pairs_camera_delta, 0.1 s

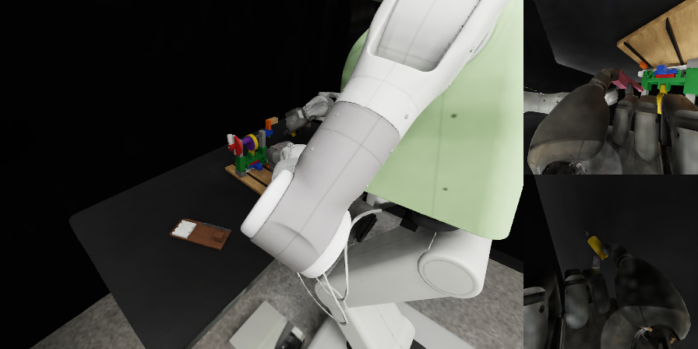R 151 -197 1148, 3 18 98, 100 3 -4, 15, tips -42 -84 194, -41 -106 195, -24 -79 96, -4 -83 91, 16 -88 80. L 88 -36 840, 11 39 92, -70 -62 35, 25, tips -43 78 196, -44 112 197, -25 76 99, -5 79 94, 14 82 85. Camera 564, 0 -82 -57

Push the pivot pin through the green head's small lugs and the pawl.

R: position x=+0 y=+0 z=+0 rotation rx=+0.0 ry=+0.0 rz=-0.1 grip=-15 thumb thumb_x=+0 thumb_y=+0 thumb_z=+0 | L: position x=-16 y=-1 z=+33 rotation rx=-5.0 ry=-0.7 rz=+1.9 grip=-25 thumb thumb_x=+0 thumb_y=+0 thumb_z=+0 index index_x=+0 index_y=+0 index_z=+0 ring ring_x=+0 ring_y=+0 ring_z=+0
